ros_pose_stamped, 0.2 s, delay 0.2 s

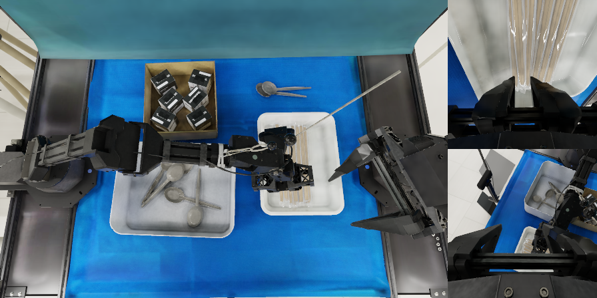R -114 -186 373, -27 68 -69, 93 38 1, 70. L -50 -157 34, -13 -29 -95, 5 -96 29, 24. Camera -157 6 832, 26 1 -96, 0 -100 -1
right_pose: {position: {x: -0.1142, y: -0.1857, z: 0.3734}, orientation: {x: -0.512, y: -0.762, z: -0.224, w: 0.328}}
right_gripper: {position: 0.0696}
left_pose: {position: {x: -0.0496, y: -0.1567, z: 0.0341}, orientation: {x: 0.987, y: 0.013, z: -0.069, w: 0.146}}
left_gripper: {position: 0.0241}

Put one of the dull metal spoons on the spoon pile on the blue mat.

right_pose: {position: {x: -0.1142, y: -0.1857, z: 0.3731}, orientation: {x: -0.512, y: -0.762, z: -0.223, w: 0.327}}
left_pose: {position: {x: -0.0571, y: -0.1570, z: 0.0356}, orientation: {x: 0.987, y: 0.005, z: -0.070, w: 0.148}}
left_gripper: {position: 0.0261}
